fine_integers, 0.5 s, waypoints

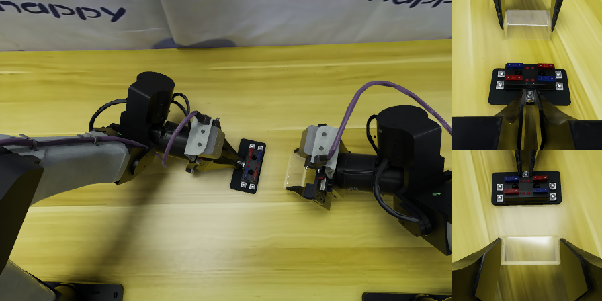R 240 -93 39, 18 84 -52, 98 -22 -1, 66. L 258 11 23, -19 -95 -22, -98 20 1, 10. Camera 138 16 605, 23 3 -97, 3 -100 -2
23955,-9321,3899,-17979,-14349,-10106,6607,25750,1098,2310,12135,-14696,9532,1003

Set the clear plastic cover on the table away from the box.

23321,-9569,2721,-17798,-14440,-9953,2498,25729,1493,1153,12828,-14584,9292,0
